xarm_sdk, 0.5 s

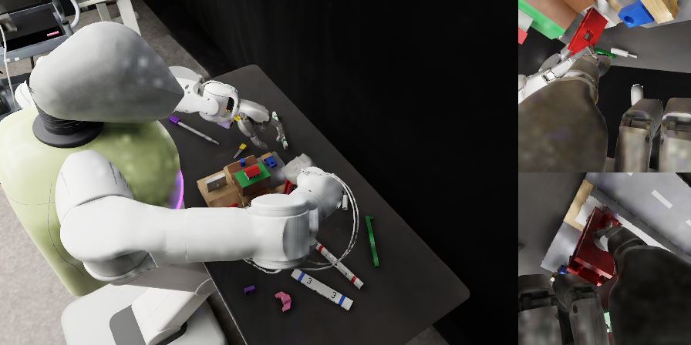R 500 -75 85, 27 24 -93, -18 -94 -29, 24, tips -41 -76 199, -38 -107 197, -20 -74 103, 1 -77 96, 20 -84 87. L 503 72 130, 13 -62 -77, 99 6 12, 38, tips -48 69 201, -45 116 201, -20 74 102, 0 76 96, 18 82 86. Camera 68 -598 1023, 30 52 -80, 86 -50 0
right.set_servo_cartesian([499.5, -74.6, 85.3, -162.5, -12.4, -14.7])
right.set_gripper_position(216)
right.move_thumb(-41.1, -76.1, 198.9)
right.move_index(-37.5, -106.9, 197.4)
right.move_middle(-19.7, -74.3, 102.9)
right.move_ring(0.9, -77.1, 96.3)
right.move_little(20.2, -84.0, 86.6)
left.set_servo_cartesian([502.7, 71.9, 129.7, 171.3, 38.6, 88.0])
left.set_gripper_position(343)
left.move_thumb(-47.8, 69.2, 200.8)
left.move_index(-45.0, 116.3, 200.7)
left.move_middle(-19.6, 73.8, 101.7)
left.move_ring(0.2, 75.8, 96.3)
left.move_little(17.6, 81.9, 86.2)

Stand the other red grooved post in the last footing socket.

right.set_servo_cartesian([501.8, -75.7, 86.7, -162.6, -12.4, -14.7])
right.set_gripper_position(353)
right.move_thumb(-43.8, -69.7, 201.2)
right.move_index(-39.7, -113.2, 199.5)
left.set_servo_cartesian([502.8, 72.0, 129.5, 171.2, 38.6, 88.0])
left.set_gripper_position(362)
left.move_thumb(-47.5, 69.8, 200.6)
left.move_index(-44.6, 115.4, 200.5)
